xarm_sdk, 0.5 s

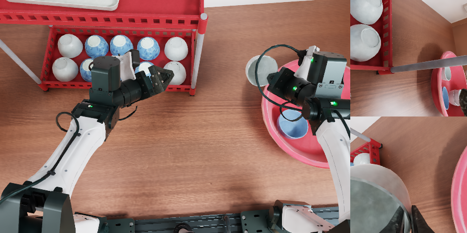R 363 -245 208, 68 21 -70, -26 -83 -50, 6. L 386 60 192, 53 -68 -50, -11 -65 76, 96. Camera 33 38 899, 33 -2 -95, -6 -100 0
right.set_servo_cartesian([362.8, -245.2, 208.0, -144.8, -30.5, -36.8])
right.set_gripper_position(49)
left.set_servo_cartesian([385.7, 60.4, 192.2, 123.6, -24.9, 22.4])
left.set_gripper_position(845)

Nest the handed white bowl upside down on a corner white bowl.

right.set_servo_cartesian([305.4, -102.9, 221.2, -102.1, -25.9, -36.9])
right.set_gripper_position(0)
left.set_servo_cartesian([320.5, -9.5, 283.0, 98.0, 13.2, 3.0])
left.set_gripper_position(848)
